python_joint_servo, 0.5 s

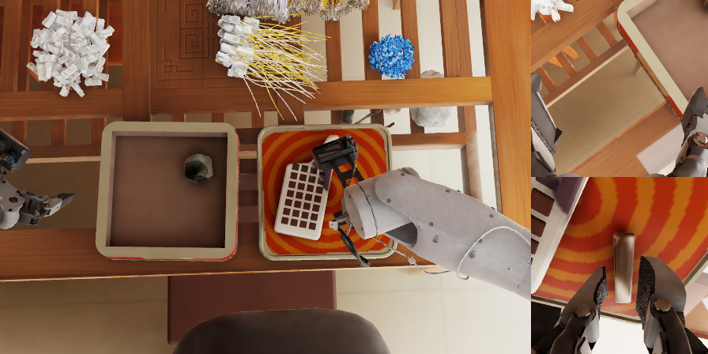R joints -24 -45 3 -103 -17 41 67, 364 -159 29, 10 4 -99, 35 -94 0, 25. L joints 91 0 -69 -109 17 -12 -13, 413 345 155, 58 -41 -70, -58 -82 0, 107. Camera 188 2 1223, 20 0 -98, -2 -100 0
right.servo_j([-0.414, -0.790, 0.053, -1.798, -0.298, 0.715, 1.170])
right.gripper.move(0.025)
left.servo_j([1.595, -0.001, -1.203, -1.909, 0.305, -0.211, -0.223])
left.gripper.move(0.107)

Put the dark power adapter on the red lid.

right.servo_j([-0.315, -0.802, 0.073, -1.864, -0.293, 0.689, 1.276])
right.gripper.move(0.027)
